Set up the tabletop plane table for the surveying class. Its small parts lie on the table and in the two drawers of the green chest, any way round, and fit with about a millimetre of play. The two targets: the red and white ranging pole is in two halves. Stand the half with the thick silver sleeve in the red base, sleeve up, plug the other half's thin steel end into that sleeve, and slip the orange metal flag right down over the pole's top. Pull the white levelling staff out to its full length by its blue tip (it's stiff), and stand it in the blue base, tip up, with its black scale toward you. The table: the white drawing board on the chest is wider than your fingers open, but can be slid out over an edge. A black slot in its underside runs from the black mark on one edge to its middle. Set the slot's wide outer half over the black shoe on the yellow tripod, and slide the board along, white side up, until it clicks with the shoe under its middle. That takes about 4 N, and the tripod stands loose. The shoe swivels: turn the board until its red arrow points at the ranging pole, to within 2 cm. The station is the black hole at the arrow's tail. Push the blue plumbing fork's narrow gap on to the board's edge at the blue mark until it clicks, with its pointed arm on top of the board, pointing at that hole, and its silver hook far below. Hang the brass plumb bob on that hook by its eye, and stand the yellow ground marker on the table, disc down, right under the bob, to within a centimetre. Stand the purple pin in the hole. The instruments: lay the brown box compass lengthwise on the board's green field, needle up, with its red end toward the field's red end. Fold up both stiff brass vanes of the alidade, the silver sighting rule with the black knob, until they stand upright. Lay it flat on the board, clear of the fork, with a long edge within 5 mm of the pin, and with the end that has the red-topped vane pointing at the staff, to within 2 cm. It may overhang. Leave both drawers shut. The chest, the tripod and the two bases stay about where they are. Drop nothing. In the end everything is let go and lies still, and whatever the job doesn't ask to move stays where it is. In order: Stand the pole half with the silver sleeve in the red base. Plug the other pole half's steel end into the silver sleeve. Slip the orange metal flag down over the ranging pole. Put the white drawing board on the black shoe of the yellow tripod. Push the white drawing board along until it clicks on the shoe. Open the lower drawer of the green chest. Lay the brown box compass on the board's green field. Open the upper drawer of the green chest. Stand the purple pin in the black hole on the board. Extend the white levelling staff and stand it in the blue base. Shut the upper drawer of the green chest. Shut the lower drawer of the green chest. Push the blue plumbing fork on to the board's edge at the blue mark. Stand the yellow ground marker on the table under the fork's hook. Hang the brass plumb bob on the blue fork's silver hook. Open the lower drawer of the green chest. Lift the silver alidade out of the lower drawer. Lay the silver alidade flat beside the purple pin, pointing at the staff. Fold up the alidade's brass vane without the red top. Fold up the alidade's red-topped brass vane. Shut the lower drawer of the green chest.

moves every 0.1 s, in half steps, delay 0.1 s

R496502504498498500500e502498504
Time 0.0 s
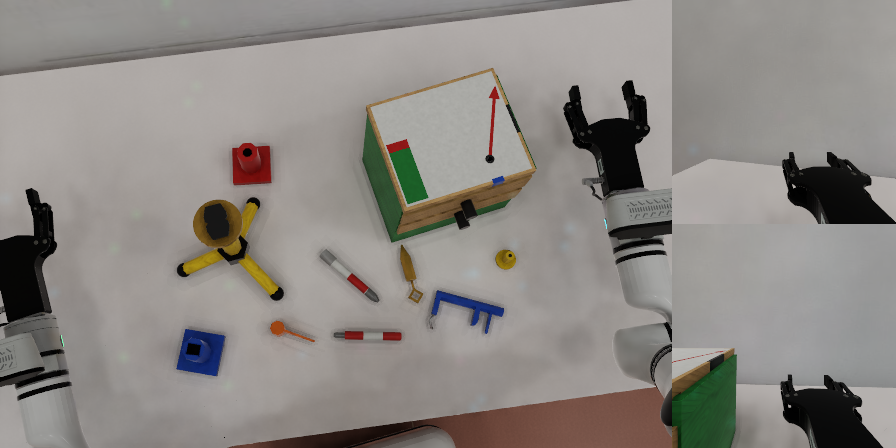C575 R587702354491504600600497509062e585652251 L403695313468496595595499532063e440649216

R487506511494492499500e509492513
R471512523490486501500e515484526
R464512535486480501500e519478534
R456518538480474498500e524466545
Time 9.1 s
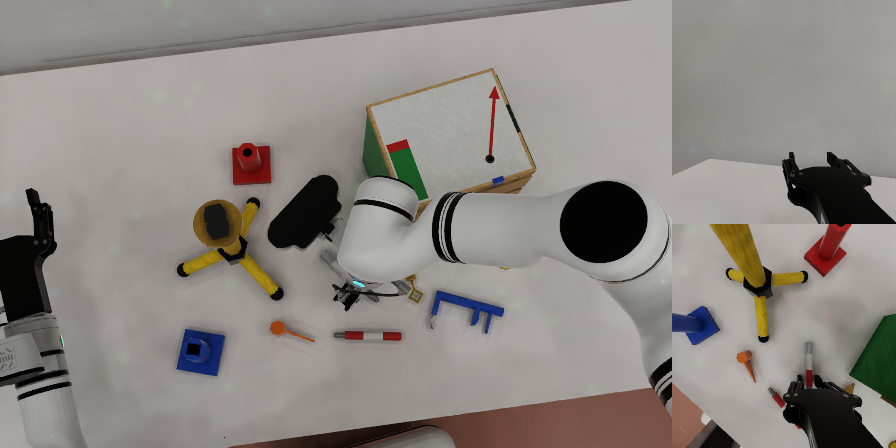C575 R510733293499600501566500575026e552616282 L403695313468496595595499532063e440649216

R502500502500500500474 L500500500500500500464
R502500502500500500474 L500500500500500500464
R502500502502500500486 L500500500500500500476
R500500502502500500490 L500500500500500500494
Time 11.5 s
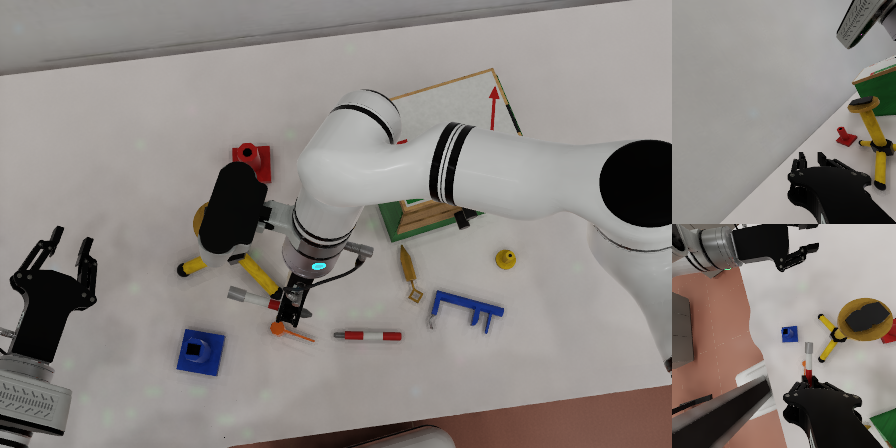C575 R486700281477594474514530594011e552606285 L429690300519520596576559473027e405625196

R477464494490476519490 L534494479495528526500
R483470494492480515490 L532492481497530526500
R486476495495484514490 L534494479497530526500
R492488495497492508490 L532492483501530526500e488474497
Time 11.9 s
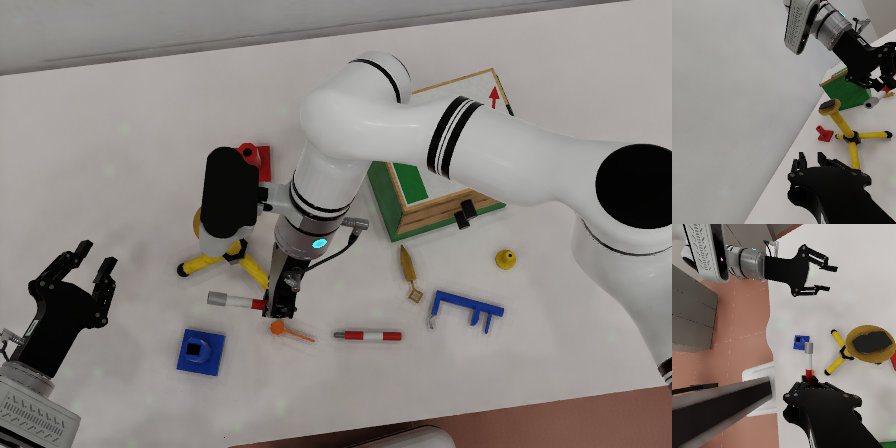C575 R482694280471589465495535594010e551607284 L437689295534528590557570457027e401618197

R496496498 L534494479502530524500e490478495
L535502473500530524500
L534498477502532522500
L534494483506532521500
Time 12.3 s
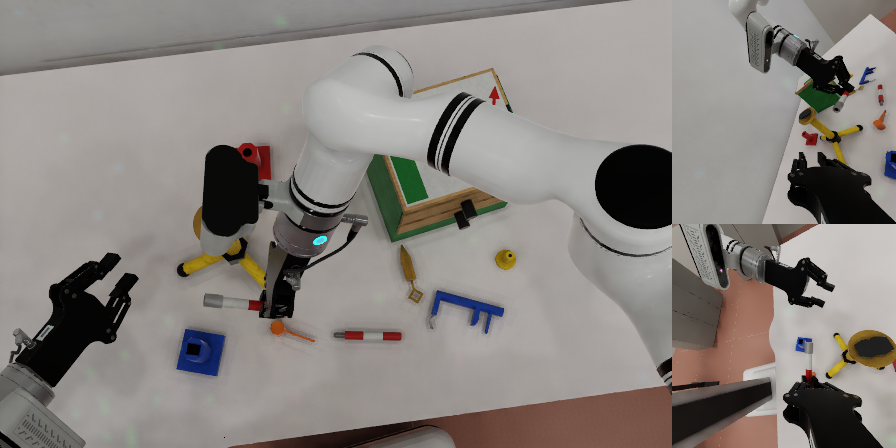C575 R482694280471589465494535593011e550607284 L445688290549534581533578447027e399612199

L534494483506532521500e495482512
L536494482506534521500e495484510
L534498477506534521500
L534498479508534519500
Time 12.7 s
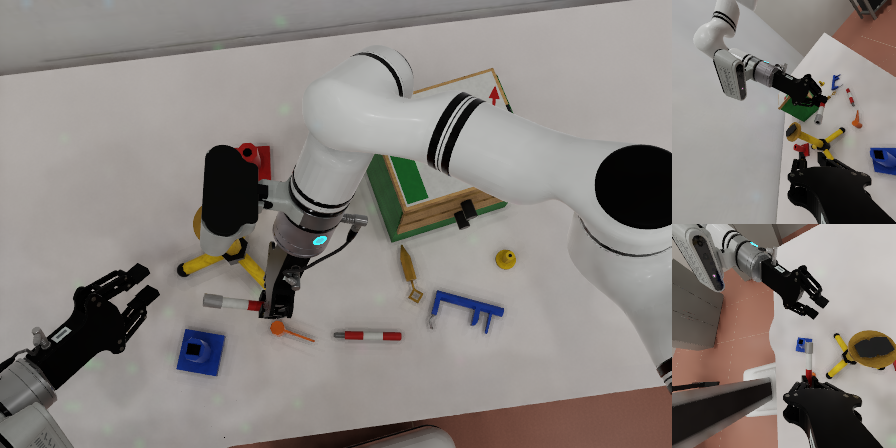C575 R482694280470589464494536593011e550607284 L452688286561539569509583445027e398609203

L534496481510534517500
L536496482510534517500
L534496481511532515500e501496512
L521496490507520509500e500504500
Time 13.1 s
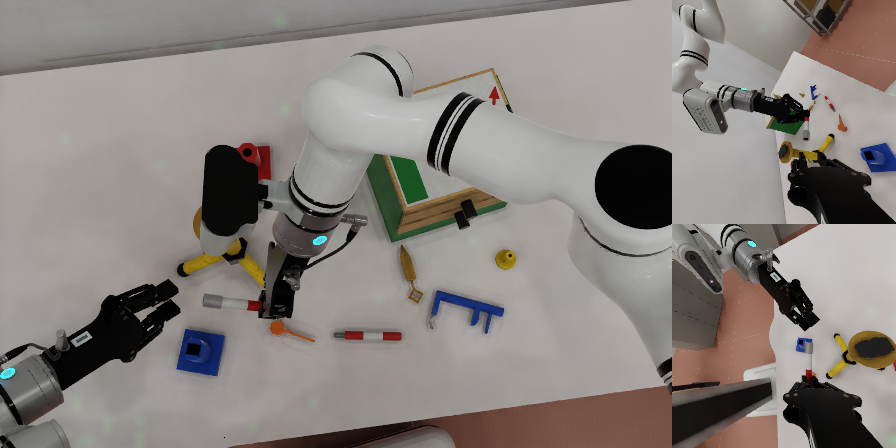C575 R482694280470589464494536593011e550607284 L460687282572542556486587452027e398606207

L516504486505516507500
L518504486505518507500
L519498490506518505500
L517498494506516505500
